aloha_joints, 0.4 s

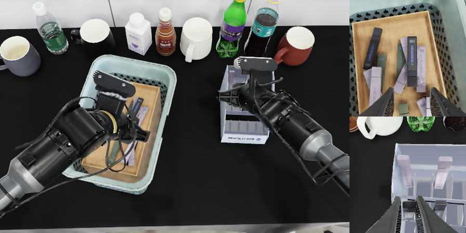R joints 24 84 -57 -22 30 43, 373 -180 146, 64 10 -76, 0 -99 -13, 13. L joints -48 81 -74 15 61 -26, 279 87 205, 45 -19 -87, -41 -91 -1, 36. Camera -5 4 856, 40 -3 -91, -6 -100 1
[-0.832, 1.413, -1.290, 0.261, 1.058, -0.461, 0.36, 0.418, 1.466, -0.993, -0.391, 0.518, 0.747, 0.13]

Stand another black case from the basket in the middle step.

[-0.809, 1.472, -1.336, 0.249, 1.050, -0.437, 0.28, 0.427, 1.476, -0.980, -0.416, 0.500, 0.778, 0.07]
